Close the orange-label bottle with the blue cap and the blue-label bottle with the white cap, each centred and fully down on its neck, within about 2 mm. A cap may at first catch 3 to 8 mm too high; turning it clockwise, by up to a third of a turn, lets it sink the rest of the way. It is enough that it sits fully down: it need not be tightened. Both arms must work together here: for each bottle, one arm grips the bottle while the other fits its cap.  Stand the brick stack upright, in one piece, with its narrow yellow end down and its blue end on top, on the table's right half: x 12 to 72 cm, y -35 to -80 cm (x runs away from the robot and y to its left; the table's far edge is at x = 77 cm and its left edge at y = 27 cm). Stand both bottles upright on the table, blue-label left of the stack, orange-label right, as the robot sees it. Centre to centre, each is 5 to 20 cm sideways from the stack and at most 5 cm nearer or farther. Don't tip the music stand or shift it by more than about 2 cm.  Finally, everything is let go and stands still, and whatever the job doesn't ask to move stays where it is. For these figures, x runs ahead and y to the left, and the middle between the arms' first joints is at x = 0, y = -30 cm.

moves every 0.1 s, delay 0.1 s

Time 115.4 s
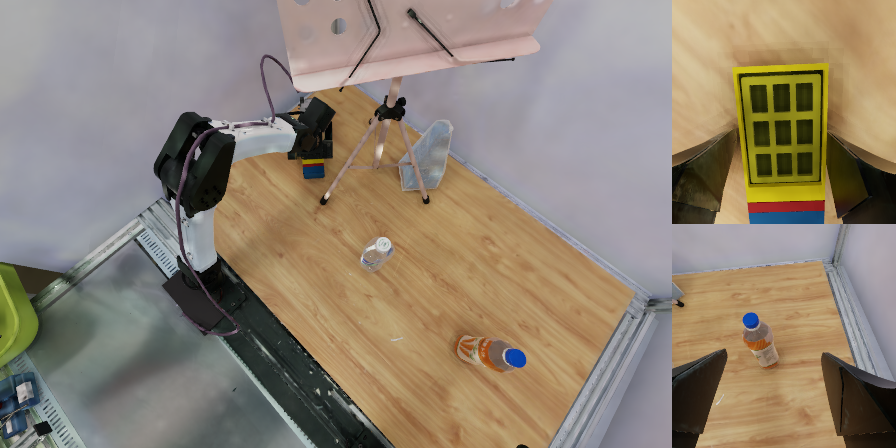C571 R571603201574519564565505424085 L484685373498580561600500503079

R498490498 L498493494519501502500
R498490498 L498494495516502502500
R499490498 L499494495513502502500
R499490498 L499495497509502502500
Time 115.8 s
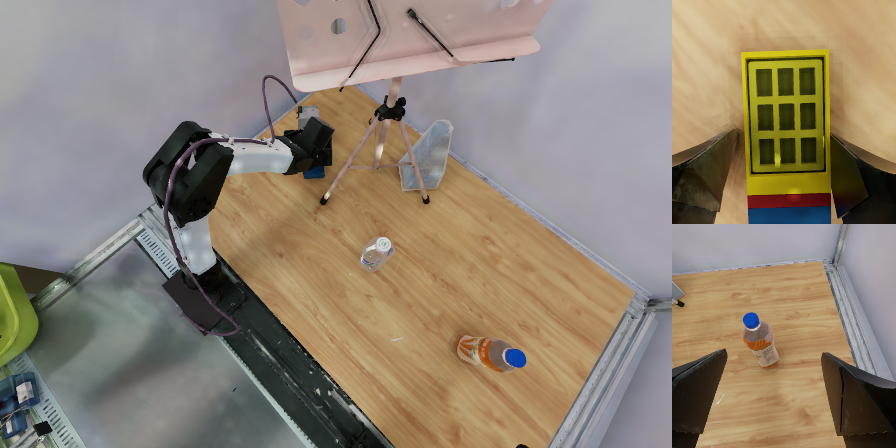C571 R571603201574519564565505424085 L484685371497567574600500504079

R499490498 L499495497506502502500
R498490499 L499496497503502502500
R498490498 L499496497501503502500
R498490498 L499496497500503501500
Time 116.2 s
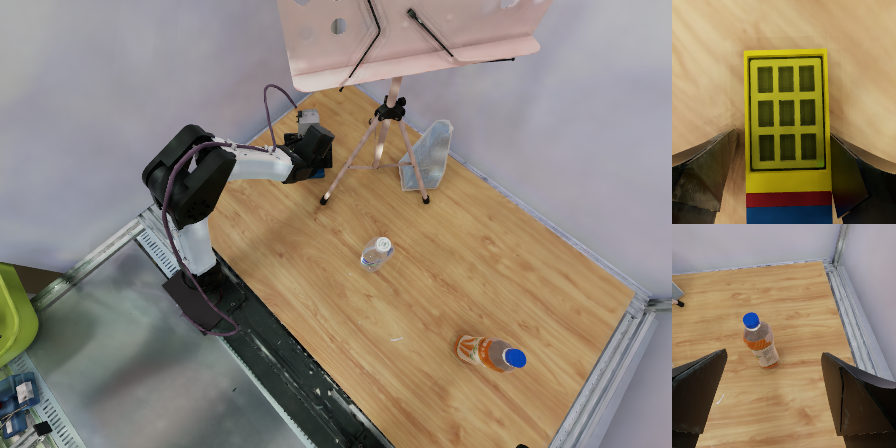C571 R571603201574519564565505424085 L484684371497561579600500504079

R498490499 L499496497500503501500
R498490499 L499496497500503501500
R498490499 L499496497
R498490498 L499496497
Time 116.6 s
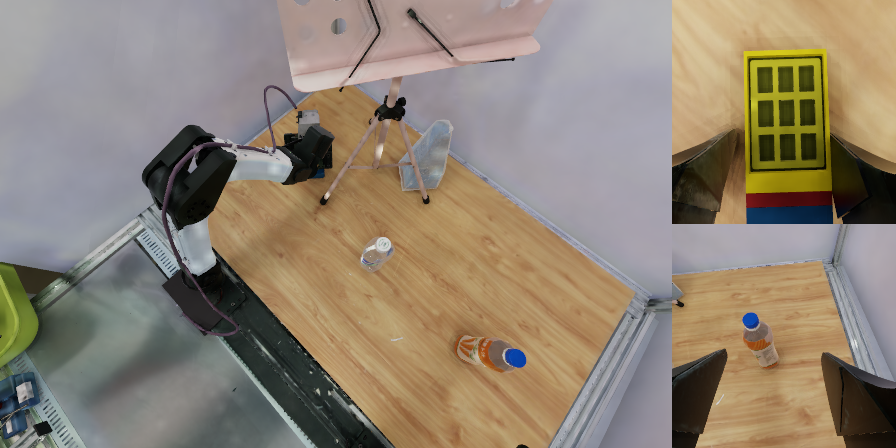C571 R571603201574519564565505424085 L484684371497560580600500504079

R498490498 L499496497
R498490498 L499496497499502501500
R498490498 L499496497
R498490498 L500496498
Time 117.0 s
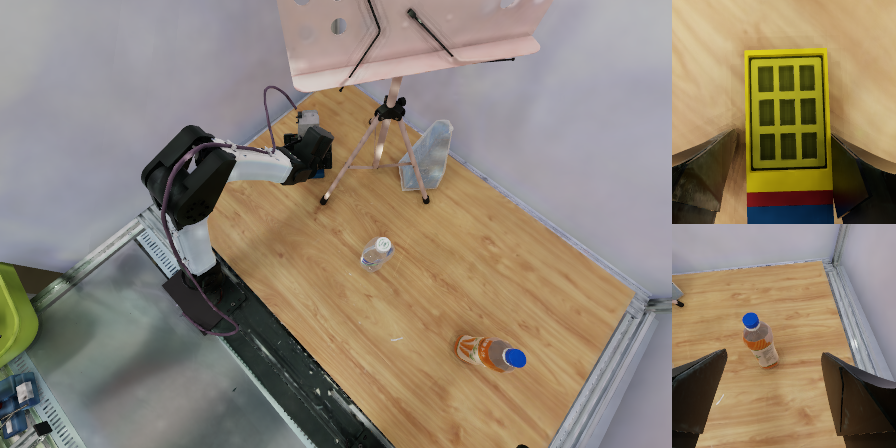C571 R571603201574519564565505424085 L484684371497560580600500503079

R498490498 L500496498
R498490498 L500496498
R498490499 L500496498
R498490499 L500496498
R498490498 L500496498
R498490498 L500497499
R498490499 L501497500
R498490498 L501497501
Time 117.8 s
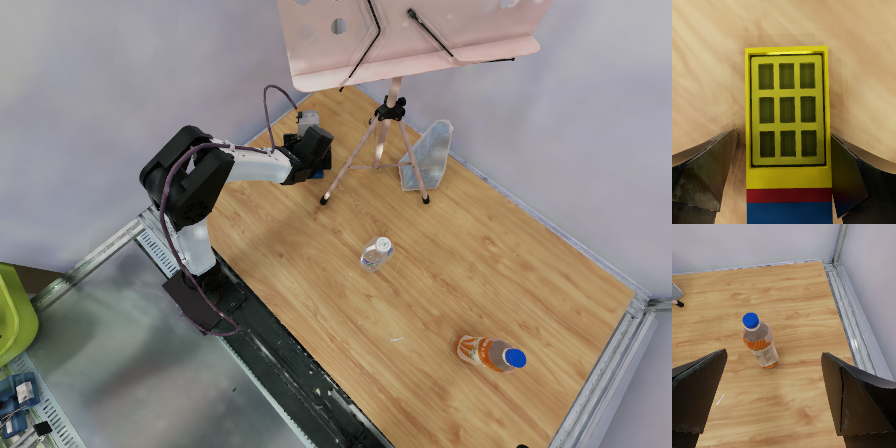C571 R571603201574519564565505424085 L483684370497561579600502502079

R498490498 L501497501
R498490498 L502497501
R498490498 L501497501
R498490498 L502497502
R498490498 L502497502
R498490498 L502497502
R499491498 L502497502
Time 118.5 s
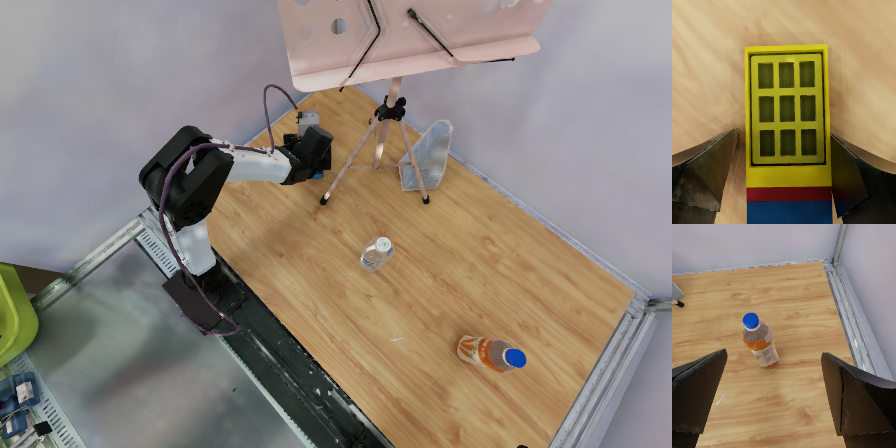C571 R570602201574519564565505424085 L483684370497562579600502502079

R500493498 L502497502
R500494498 L502497502
R499494499 L502497502
R499494500 L502497502
